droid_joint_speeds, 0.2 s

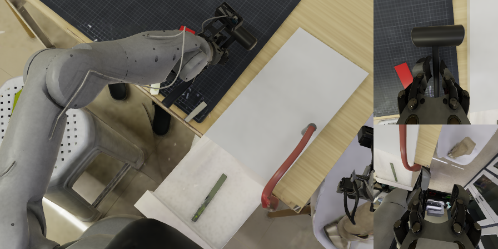R joints 34 -50 -26 -83 20 19 84, 470 -240 249, 0 -1 -100, 34 -94 1, 69. L joints -14 -68 52 -64 -47 11 -10, 633 214 68, 58 -11 -81, -16 -99 2, 18. Camera 205 15 1218, 17 13 -98, 60 -80 0

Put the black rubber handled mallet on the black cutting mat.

[0.00, 0.00, 0.00, 0.00, 0.00, 0.00, 0.00, 0.42, 0.43, -0.42, -0.02, 1.03, -0.14, 0.13, -0.30, 1.00]
